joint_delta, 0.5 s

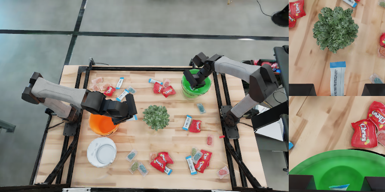R joints -54 92 60 -53 -28 -75, 196 -259 76, -22 42 -88, 91 42 -3, 21. L joints -9 83 73 -50 -12 -23, -42 141 185, 12 -51 -85, -97 -25 2, 20. Camera -305 24 1045, 41 1 -91, 2 -100 -1

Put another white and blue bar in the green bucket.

R496529476569486503496 L357462492423450341495
